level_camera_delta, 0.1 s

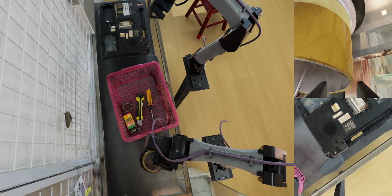R 43 618 570, -43 88 21, 46 1 89, 89. L 55 791 -75, -22 87 -45, 93 5 -36, 26. Camera 928, 0 96 27, 100 0 0

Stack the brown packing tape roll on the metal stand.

R500500500500500500501 L508462505501502499501
